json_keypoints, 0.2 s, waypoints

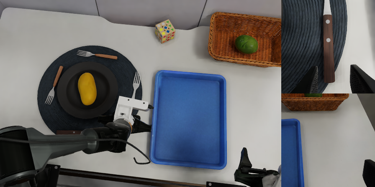R 111 -321 260, 84 -8 -54, -8 -100 2, 100. L 220 43 66, 44 -4 -90, -9 -100 0, 35. Camera 11 -20 956, 32 3 -95, 10 -99 0
{"right": {"points": [11.2, -311.3, 325.1, 116.2, -260.9, 258.5, 106.8, -380.3, 261.2]}, "left": {"points": [166.7, 48.4, 174.0, 217.2, 16.3, 66.5, 222.2, 70.6, 66.4]}}

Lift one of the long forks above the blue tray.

{"left": {"points": [166.6, 51.8, 142.2, 216.5, 20.4, 34.2, 221.4, 74.3, 34.4]}}
